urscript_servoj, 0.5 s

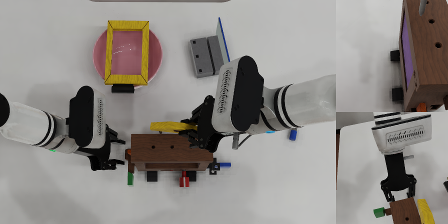R joints 51 75 -135 -86 -75 -51 138, 340 -27 219, 5 62 -79, 99 -15 -5, 12. L joints -47 -88 151 56 -116 -46 83, 327 108 62, -1 -50 -87, -100 1 1, 34. Camera 165 5 950, 27 0 -96, 0 -100 0
servoj([0.8914, 1.3176, -2.3480, -1.5024, -1.3148, -0.8847, 2.4006]) # right
rq_move(207) # right
servoj([-0.8187, -1.5377, 2.6282, 0.9808, -2.0220, -0.8073, 1.4427]) # left
rq_move(114) # left

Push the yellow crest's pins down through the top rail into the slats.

servoj([0.7521, 1.4246, -2.2809, -1.3858, -1.2260, -0.9349, 1.9843]) # right
rq_move(255) # right
rq_move(109) # left
